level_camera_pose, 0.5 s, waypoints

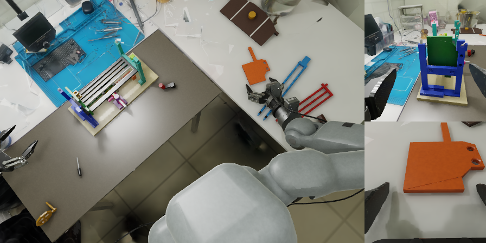R 302 1067 458, -27 51 82, 95 0 31, 100. L -481 861 197, 53 17 83, 84 -1 -54, 83. Camera 1074, 0 96 26, 100 0 0
R575767364473551582595500531100 L380715299553517583584499446083

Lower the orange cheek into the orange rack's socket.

R576767365473551582595499531060 L380715299553517583584499446084
